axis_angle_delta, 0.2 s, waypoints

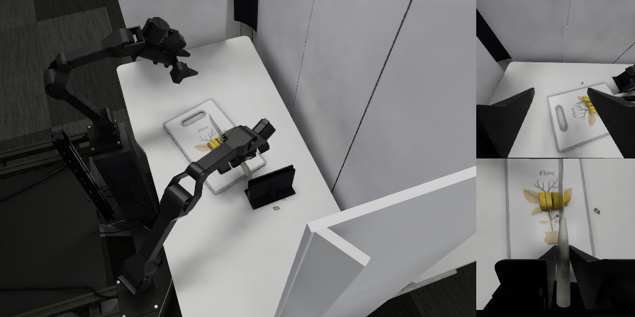R 420 8 88, -2 43 -90, 98 18 6, 16. L 353 297 276, 78 1 -63, 2 -100 1, 86. Camera 181 -699 1285, 17 50 -85, 95 -33 0

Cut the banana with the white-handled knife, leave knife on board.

right position: 0.0 0.0 -1.0; rotation: 0.09 -0.94 0.34 1.1; gripper: 0.0
left position: 0.0 0.1 0.0; rotation: -0.07 0.64 0.76 0.1; gripper: 8.6
